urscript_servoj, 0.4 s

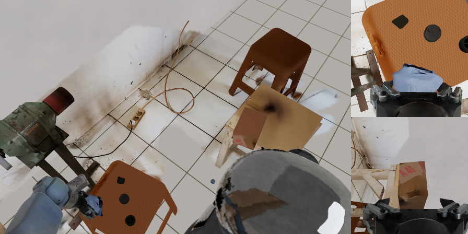R joints -132 85 34 106 -51 -17 62, 97 -437 574, 79 -61 1, 0 1 100, 102. L joints -43 -62 110 -79 -48 10 45, 507 152 509, -5 -18 -98, -97 24 1, 87. Camera 80 151 1594, 33 -42 -84, -78 -62 0
servoj([-2.2971, 1.4797, 0.5962, 1.8578, -0.8988, -0.2965, 1.0796]) # right
rq_move(4) # right
servoj([-0.7586, -1.0841, 1.9285, -1.3708, -0.8338, 0.1825, 0.7895]) # left
rq_move(40) # left

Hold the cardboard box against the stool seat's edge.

servoj([-2.3016, 1.4108, 0.5471, 1.8586, -0.8382, -0.3458, 1.1196]) # right
rq_move(2) # right
servoj([-0.7905, -1.0342, 1.9134, -1.3805, -0.8522, 0.1262, 0.8276]) # left
rq_move(45) # left
